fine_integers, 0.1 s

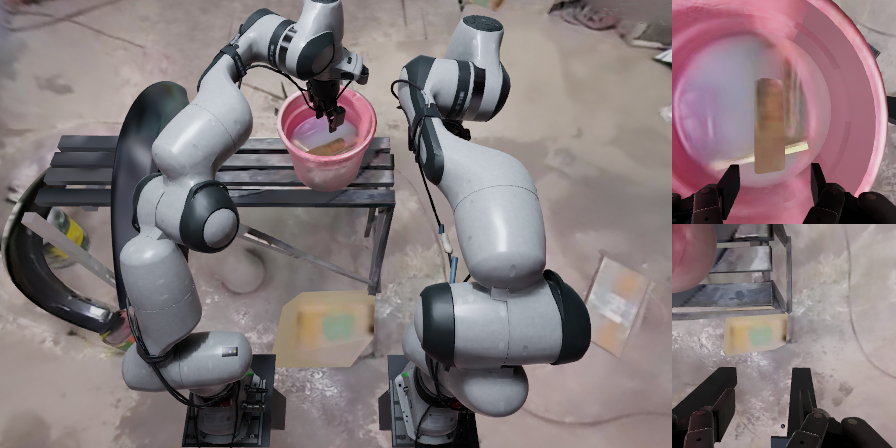R 462 -247 1251, -5 6 -100, -4 -100 -5, 56. L 618 7 1203, -2 -1 -100, -82 -57 3, 60. Camera -139 -18 2039, 47 0 -88, 0 -100 0
46192,-24714,125059,-30854,531,848,5567,61848,703,120289,27695,-14409,-276,5971

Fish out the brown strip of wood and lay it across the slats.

45950,-24463,124971,-30686,100,779,5470,62496,1011,120005,27531,-14766,-479,6005
